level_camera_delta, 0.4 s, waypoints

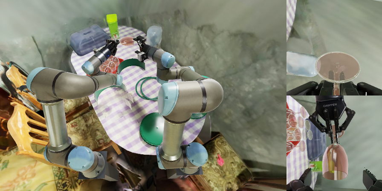R -66 643 828, -64 21 74, -9 -97 20, 85. L -198 672 902, 51 0 86, -10 -99 6, 10. Camera 1039, -2 83 55, 100 2 0

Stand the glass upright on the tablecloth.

R437525568500500500501 L500499500500500500490
